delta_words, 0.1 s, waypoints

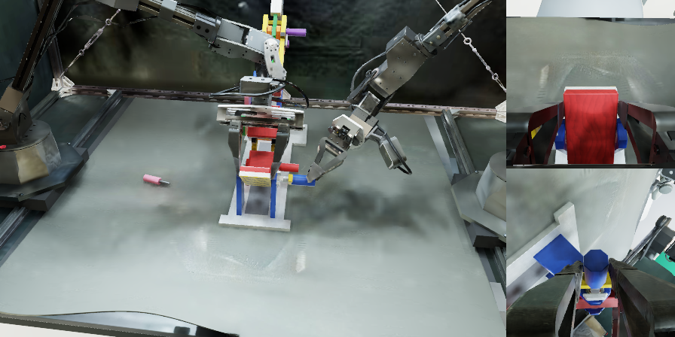R 103 499 710, -58 61 -54, -9 -70 -71, 18. L 5 477 695, -11 71 -70, -99 -1 14, 51. Camera 587, 0 56 83, 100 0 0

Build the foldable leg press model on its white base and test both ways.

R left 3 tipleft 1 close 7 L right 0 tipaway 0 close 40
